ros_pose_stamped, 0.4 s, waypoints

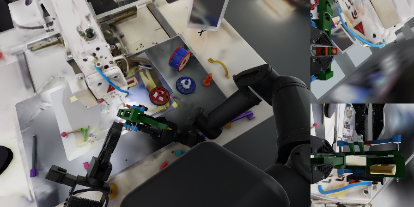R 344 -16 161, 68 68 27, 65 -73 20, 16. L 319 52 242, 64 -75 19, -48 -20 85, 19. Camera 137 14 757, 35 -19 -92, -47 -88 0
right_pose: {position: {x: 0.3437, y: -0.0164, z: 0.1607}, orientation: {x: -0.531, y: -0.288, z: -0.764, w: 0.226}}
right_gripper: {position: 0.0162}
left_pose: {position: {x: 0.3191, y: 0.0518, z: 0.2422}, orientation: {x: 0.634, y: 0.061, z: 0.444, w: 0.630}}
left_gripper: {position: 0.0188}

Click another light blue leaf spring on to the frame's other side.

right_pose: {position: {x: 0.3440, y: -0.0163, z: 0.1609}, orientation: {x: -0.531, y: -0.289, z: -0.764, w: 0.227}}
right_gripper: {position: 0.0000}
left_pose: {position: {x: 0.3270, y: 0.0433, z: 0.2451}, orientation: {x: 0.633, y: 0.062, z: 0.444, w: 0.631}}
left_gripper: {position: 0.0000}
